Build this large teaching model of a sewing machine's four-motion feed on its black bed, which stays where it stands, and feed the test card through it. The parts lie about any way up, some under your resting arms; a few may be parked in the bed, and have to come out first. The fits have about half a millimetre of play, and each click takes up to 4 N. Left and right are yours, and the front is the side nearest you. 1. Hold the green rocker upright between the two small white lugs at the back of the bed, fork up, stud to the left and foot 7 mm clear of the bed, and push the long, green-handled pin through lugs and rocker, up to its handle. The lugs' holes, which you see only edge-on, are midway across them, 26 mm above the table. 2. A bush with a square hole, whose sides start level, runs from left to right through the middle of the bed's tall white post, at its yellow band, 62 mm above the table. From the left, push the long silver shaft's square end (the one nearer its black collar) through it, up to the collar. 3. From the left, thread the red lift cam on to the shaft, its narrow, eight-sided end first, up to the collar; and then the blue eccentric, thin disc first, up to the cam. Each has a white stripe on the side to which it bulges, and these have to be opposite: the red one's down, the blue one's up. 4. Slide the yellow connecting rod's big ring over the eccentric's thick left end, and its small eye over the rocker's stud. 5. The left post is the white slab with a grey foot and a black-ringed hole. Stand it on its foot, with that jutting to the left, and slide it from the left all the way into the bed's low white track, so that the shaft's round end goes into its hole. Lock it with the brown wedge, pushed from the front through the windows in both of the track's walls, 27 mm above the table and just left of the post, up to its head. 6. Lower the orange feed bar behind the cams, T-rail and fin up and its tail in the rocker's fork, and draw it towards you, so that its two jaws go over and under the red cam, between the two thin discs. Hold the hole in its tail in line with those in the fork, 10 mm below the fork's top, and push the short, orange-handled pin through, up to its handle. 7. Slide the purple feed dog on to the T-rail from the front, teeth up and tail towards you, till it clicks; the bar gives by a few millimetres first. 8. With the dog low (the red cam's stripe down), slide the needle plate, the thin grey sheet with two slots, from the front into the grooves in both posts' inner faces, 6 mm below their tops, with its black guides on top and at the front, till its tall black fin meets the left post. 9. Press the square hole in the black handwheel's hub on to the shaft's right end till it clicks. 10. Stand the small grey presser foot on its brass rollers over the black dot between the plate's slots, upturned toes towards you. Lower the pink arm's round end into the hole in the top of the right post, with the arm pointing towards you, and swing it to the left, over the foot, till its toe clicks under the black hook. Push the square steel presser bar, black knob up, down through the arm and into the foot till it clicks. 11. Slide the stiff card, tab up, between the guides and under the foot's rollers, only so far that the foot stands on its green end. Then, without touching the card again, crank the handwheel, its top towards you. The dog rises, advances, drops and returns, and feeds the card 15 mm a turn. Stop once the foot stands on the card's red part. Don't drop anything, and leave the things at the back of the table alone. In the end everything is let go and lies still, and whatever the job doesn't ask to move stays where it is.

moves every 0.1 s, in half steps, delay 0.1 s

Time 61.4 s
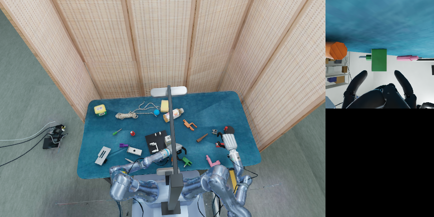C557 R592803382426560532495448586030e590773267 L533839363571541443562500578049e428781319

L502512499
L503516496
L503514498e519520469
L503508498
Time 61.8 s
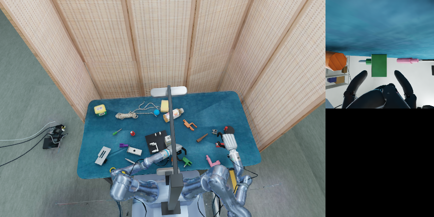C557 R592803382426560532495448586030e590773267 L533841363571542443563500578049e429783316

L503506498495498496500
L503512498
L502510499
L503504498
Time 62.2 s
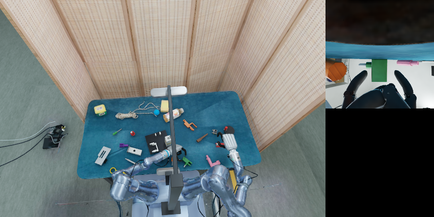C557 R592803382426560532495448586030e590773267 L533843363571541443562501578049e431784314

L502504499
L502504499
hold
hold
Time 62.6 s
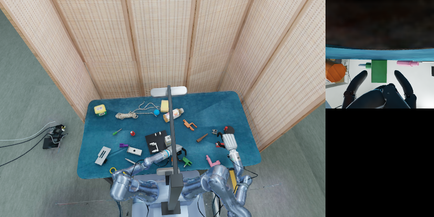C557 R592803382426560532495448586030e590773267 L533843363571541443562501578049e431784314

hold
L500500500500500500460
L500500500500500500460
L500500500500500500478
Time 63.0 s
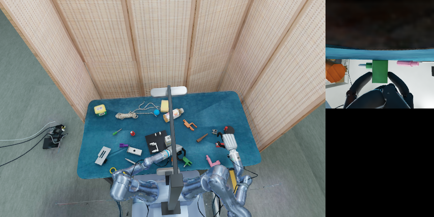C557 R592803382426560532495448586030e590773267 L533843363571541443562501578028e431784314

L500500500500500500478
L500500500500500500478
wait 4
L500478500
L500456500
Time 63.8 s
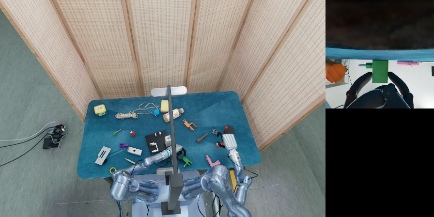C557 R592803382426560532495448586030e590773267 L533842363571541443562501578028e431783316

L497440504
L495434507500500500490
L497446506
R472468504505488504500 L492436523488500491490
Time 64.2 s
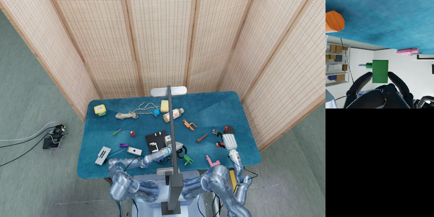C557 R592803382426560532495448586030e591773267 L534830363571540442563501578028e424772329

R446434509507476508500e544472505 L490416535478502480490
R430416514508470507500e554468511 L487400551476502477490
R434420514508472507500 L489400545476502477490e477448529
R434422514508472507500 L491398546476502477490
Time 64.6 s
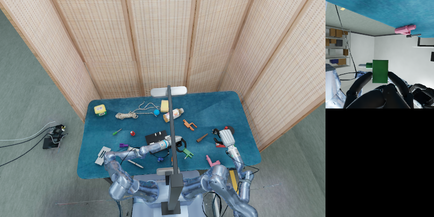C557 R580788384418554521483443581030e599768270 L532810371576516437563506577028e419762337

R434418514508472507500 L489404545478504478490
R434418514510472506500 L489400545475502475490
R436420513510472506500 L490400544473502476490
R433418512508472507500 L492398543475504475490
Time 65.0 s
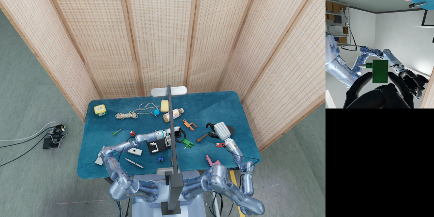C557 R566772387413548507471438573030e607765277 L530791381576492435565509575028e418755341

R432418513508472507500 L492398543475504475490
R434418514510472506500 L490398544475502475490
R434418514510472506500 L489396543475502475490
R448444509507480505500 L492420532482502480490
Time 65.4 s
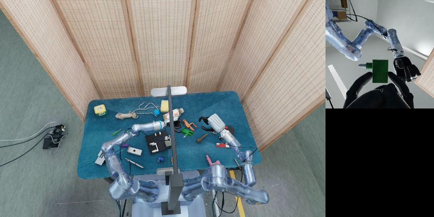C557 R554757389410544494462432563030e613762287 L528774389572470438568511573028e420751344

R466472505504490503500 L496448521490502487490
R477486504501494502500 L497466511493502492490
R479490500 L499472510494502494490
R484492500501496502500 L498476508494500494490
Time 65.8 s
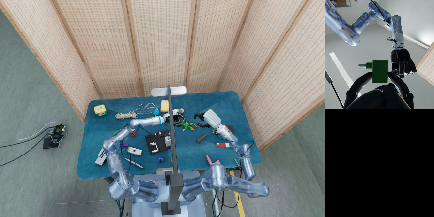C557 R548751390410542488459430558030e615761294 L528764393568459440569511571028e422748347

R487494501 L498480508495500496490
R487494501500496500500 L497480506497500495490
R488494500 L497480506
R488494500501496502500 L498482505495500496490
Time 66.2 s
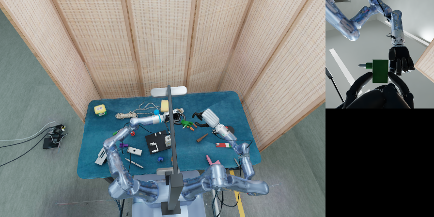C557 R545750391410542486458430557030e616761296 L527760395567455441570511571028e423747348

R488494500 L498482505495502496490
R493496499 L499488503
L498492501
L500494500
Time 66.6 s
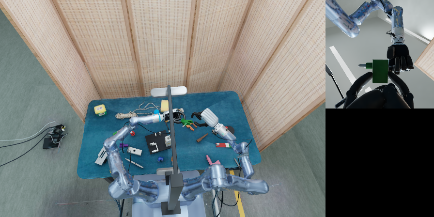C557 R544749391410542485458429556030e616761297 L527759395566453442570512570028e424746348

L500494500
L500494500
L500494500
L499494498
L499494498
L500496500
L499496503
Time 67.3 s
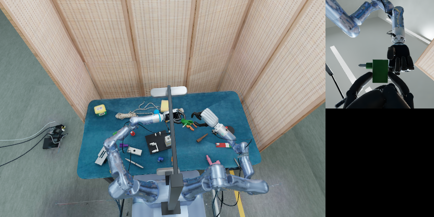C557 R543749390410541485458429556030e616761297 L527759395566453441571512570028e424746348

L498496501
L498496501
L498496501
L498496501
L500494500
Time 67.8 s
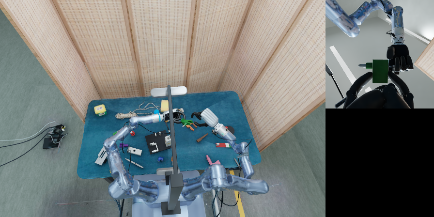C557 R543749390410541485458429556030e616761297 L527759395566453442570512570028e424746348

L500494500
L500494500
L499494498
L499494498
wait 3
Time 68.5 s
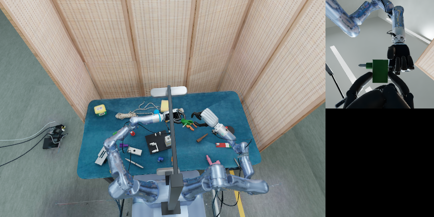C557 R543749390410541485458429556030e616761297 L527758395566453441571511570028e424746348

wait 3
R496504500
R488506500
R487508501503500501500
R488508500
R491508500
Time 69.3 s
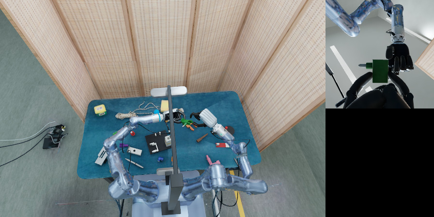C557 R541750390410541485458428556030e615762298 L527758395566453441570511570028e424746348

R490506499503498501500
R488506500
R488508500
R488510500
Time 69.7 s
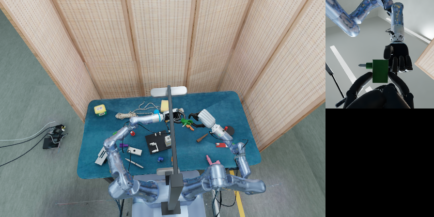C557 R539751390410541485458428554030e613764298 L527758395566453441570511570028e424746348

R493506499
R493504499
R490506499
R490506499
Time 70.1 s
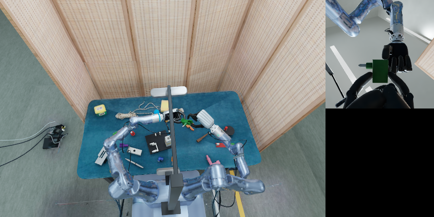C557 R537752390410541485458428554030e613765298 L527758395566453441570511570028e424746348

R496502500
hold
hold
hold
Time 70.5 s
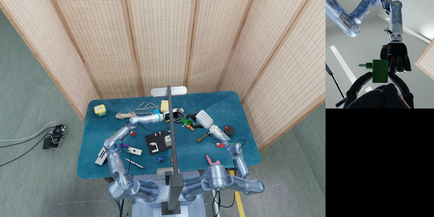C557 R536753390410541485458428554030e612766298 L527758395566453441570511570028e424746348

hold
R500500500501500502467
R500500500501500502467
R501502502500500500490
R501502502500500500490
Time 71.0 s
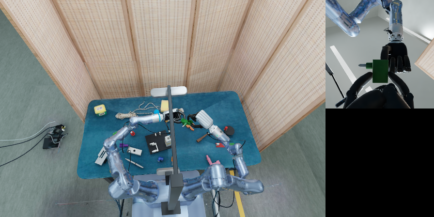C557 R536753390410541485458427554015e612766298 L527758395566453441570511570028e424746348

R502502499500500500490
R502500499
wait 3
L500500500500500500524
L500500500500500500524
L500500500500500500518
L500502500500500500505
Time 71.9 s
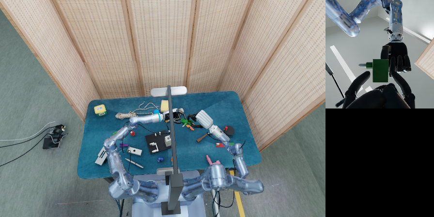C557 R536753390410540485458427554015e612766298 L527758395566452442570511570039e424746348

hold
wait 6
L482514517
L464526534
L456538540500496504500
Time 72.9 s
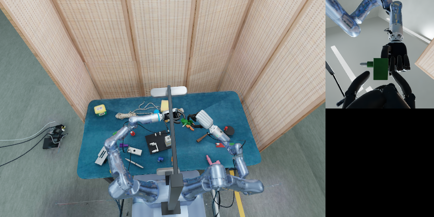C557 R536753390410541485458427554015e612766298 L523761399566453442570511570039e425747349

L460542531500494509500
L463544528500494509500
L465552524501490513500
L467558523501488518500
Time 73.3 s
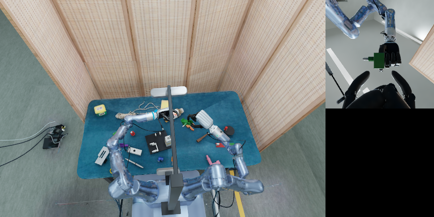C557 R536753390410541485458427554015e612766298 L516768404571457444566514573039e427748349

L463562525503486521500
L476538518502490515500
L475538516501490513500
L470548521503488517500
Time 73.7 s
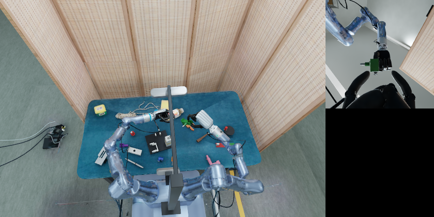C557 R536753390410541485458427554015e612766298 L510779408580466450558521579040e423748347

L461564529503486521500
L476538518501492513500
L472538516501490513500
L463548520503488519500
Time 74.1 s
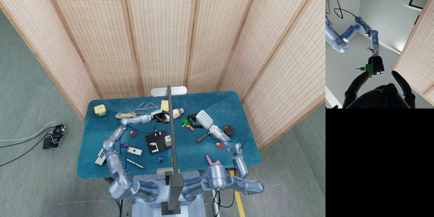C557 R536753390410541485458427554015e612766298 L505788412586476456550526583040e421748346

L455560525503486521500
L472536516501490513500
L467534511503492514500
L455540514505490518500
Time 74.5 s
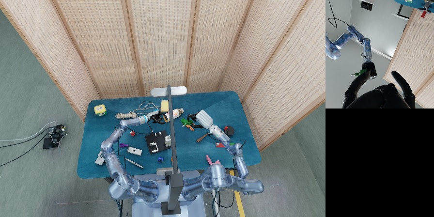C557 R536753390410541485458427554015e612766298 L498797415591486462540530586040e418748345

L442550519504486520500
L463532511502492512500
L462530510503492514500
L451538511505490518500
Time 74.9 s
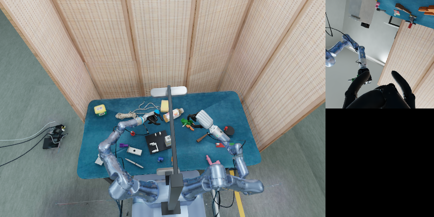C557 R536753390410541485458427554015e612766298 L491804417595496468532531589040e416748343

L437546514504488520500
L460528511503492514500
L463528507503492514500
L452536508504490516500
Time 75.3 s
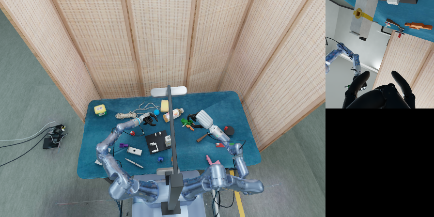C557 R536753390410541485458427554015e612766298 L482811419596508474522532592040e413747341

L434546514506488519500
L459528509505492513500
L459524504503492514500
L447528504505492518500
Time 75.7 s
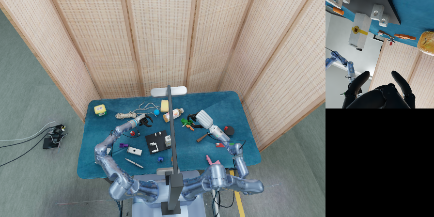C557 R536753390410541485458427554015e612766298 L473818421596518480513531594040e411747339

L427534509508488523500
L455522505505492513500
L454518500505494513500
L441520501508494518500
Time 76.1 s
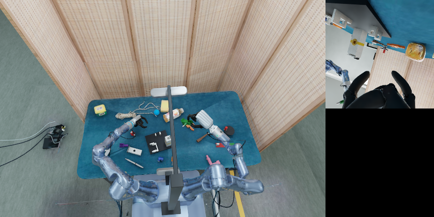C557 R536753390410541485458427554015e612766298 L462823422594530487504528596040e408746337

L425526501510490522500
L453514501505494513500
L453514498505494513500
L440518499508494518500
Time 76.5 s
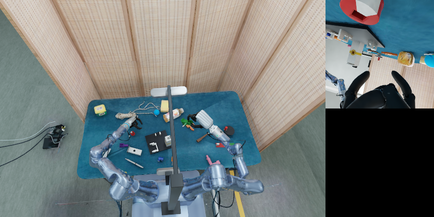C557 R536753390410541485458427554015e612766298 L452827421591540493497524597040e406746335

L425524496510490522500
L452514497506494515500
L453508494508496514500
L438506491511494519500
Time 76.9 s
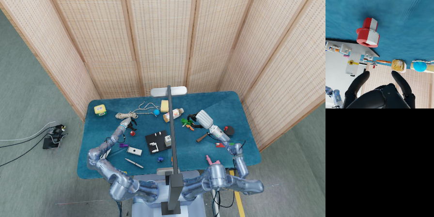C557 R536753390410541485458427554015e612766298 L441831420586551499490518598040e403746332

L422508488512490521500e480496477
L426504486513494523500
L426502482514496524500
L429500482513494523500
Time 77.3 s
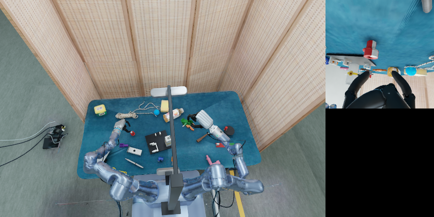C557 R536753390410541485458427554015e612766298 L426832417576564508484507598040e399746326

L430492477514494522500
L432486472517496523500
L439486472516496521500
L444478469518498520500
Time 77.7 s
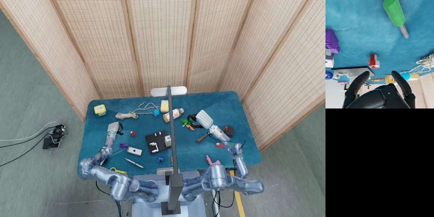C557 R536753390410541485458427554015e612766298 L414831413567573517481496598040e395747318

L447472463519498522500
L450472464518498520500
L456458449522500520500
L455444431528502521500
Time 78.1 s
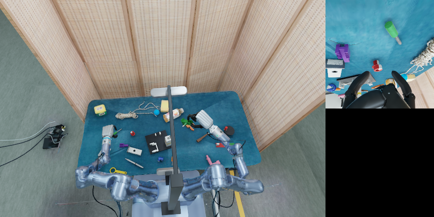C557 R536753390410541485458427554015e612766298 L405826405556579527481480596040e392748308

L463432420530502520500
L477426417529502516500
L491420418528502510500
L497420420527500508500
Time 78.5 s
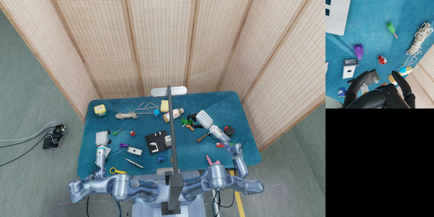C557 R536753390410541485458427554015e612766298 L399811387546577544486457589040e390744290

L502418421528500505500
L505418419526502502500e504470445
L503450452514502501500e501478472
L501482486
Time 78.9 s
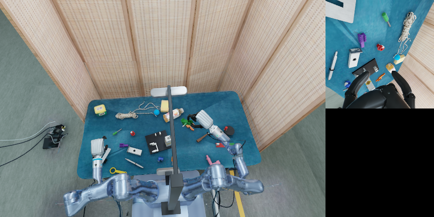C557 R536753390410541485458427554015e612766298 L399797374545570555488444582040e390740279

hold
hold
hold
R491528489491496491490 L495514512493494492492
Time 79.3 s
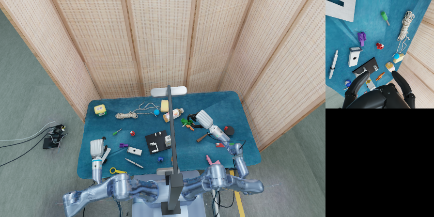C557 R536753390410541485458427554015e612766298 L399796373545570556488443581040e390740279

R484554479484492484490 L490528524487488484492
R483556477484492484490 L491530525486488483500
R486558478481492483490 L494532526485488481500
R487566477480492481490 L490536528484486479500
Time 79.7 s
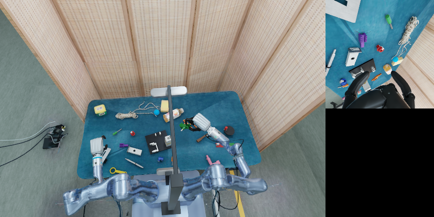C557 R534763386416547475448439560015e616760298 L397802378548570553475453585039e389740282

R489558481483494482490 L493530524486488483500
R496556484483498482490 L494530526486488483500
R503564485479500479490 L491534530484488479500
R505556488483500482490 L494530526488490482500
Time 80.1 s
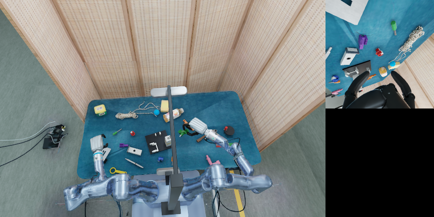C557 R533774382422553467440453565015e619754300 L395808382552569550464465586039e389740286

R511556491483504482490 L491530525486488483500
R517564493479508479490 L489536529482486480500
R516552496484506484490 L494528526486488483500
R523548501486508483490 L491528525486488483500
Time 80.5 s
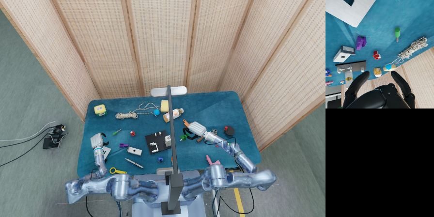C557 R535786381428558462438470572015e623745302 L393814388556568547452480586039e388740293

R532556505482514480490 L489536529482486480500
R528544505489512483490 L491528525487490484500
R532536508490514485490 L492528527487488484500
R544542512488520482490 L487536530482484480500
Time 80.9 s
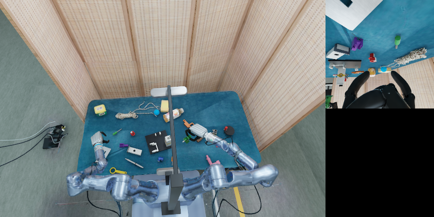C557 R542796382432563462442486580015e624737306 L391822393561565545442497582039e389739302

R537534514491516484490 L493526524488488482500
R539524517493518488490 L490528524486490483500
R549524523492526486490 L489538529482486480500
R543520520495522487490 L492526527487488484500
